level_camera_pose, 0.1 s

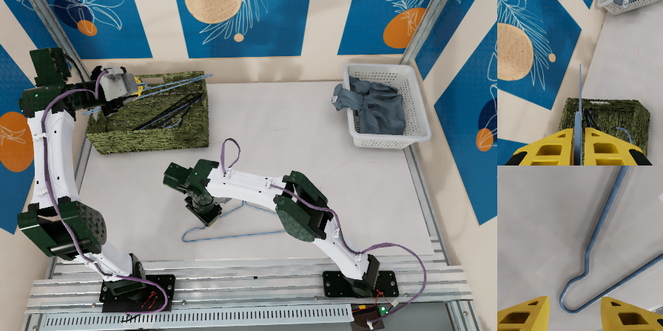R -141 910 356, -12 99 -2, 73 7 -68, 32. L -278 591 566, 68 41 61, 31 59 -75, 4. Camera 971, -1 87 50, 100 1 0
R465727339488599498573507432032 L430648391568541561531559425004

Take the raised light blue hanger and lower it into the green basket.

R463729339488599499572509432031 L427650399568542560540548422000
